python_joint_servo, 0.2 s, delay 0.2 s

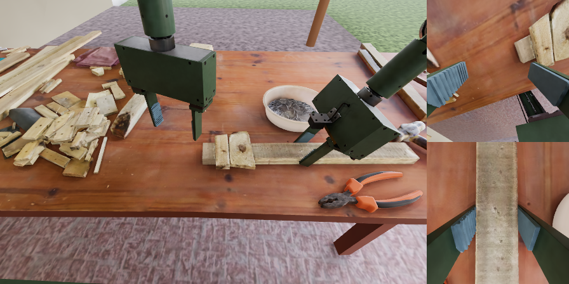R joints 40 58 -32 -104 137 55 -41, 448 -184 16, -1 43 -90, 100 4 1, 48. L joints -36 84 -3 -92 -126 95 -65, 444 90 87, 0 -1 -100, -41 -91 1, 86. Torso joints 390. Base. Head 2 45. Camera 139 4 351, 70 3 -71, 4 -100 0
right.servo_j([0.692, 1.014, -0.553, -1.816, 2.398, 0.963, -0.713])
right.gripper.move(0.048)
left.servo_j([-0.624, 1.458, -0.058, -1.608, -2.203, 1.656, -1.127])
left.gripper.move(0.086)
torso.move(0.390)
base.move(0.000, 0.000, 0.000)
head.move(0.035, 0.786)

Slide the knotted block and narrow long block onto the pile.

right.servo_j([0.689, 1.014, -0.556, -1.815, 2.397, 0.967, -0.715])
right.gripper.move(0.003)
left.servo_j([-0.718, 1.688, -0.001, -1.451, -2.295, 1.568, -1.544])
